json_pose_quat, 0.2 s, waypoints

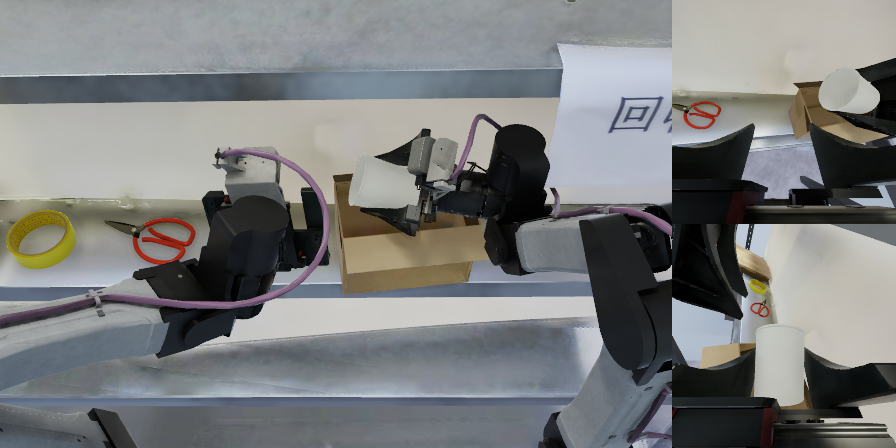R 346 -46 189, 24 97 -1, 85 -20 48, 67. L 289 70 180, 95 -16 -27, -12 -98 16, 87. Camera -261 -12 850, 63 2 -77, 0 -100 -2
{"right": {"position": [0.346, -0.046, 0.189], "rotation": [0.284, -0.433, -0.563, -0.644], "gripper": 0.067}, "left": {"position": [0.289, 0.070, 0.180], "rotation": [0.099, 0.798, 0.000, 0.594], "gripper": 0.087}}

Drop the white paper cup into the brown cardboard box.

{"right": {"position": [0.346, -0.047, 0.191], "rotation": [0.284, -0.432, -0.563, -0.644], "gripper": 0.032}}
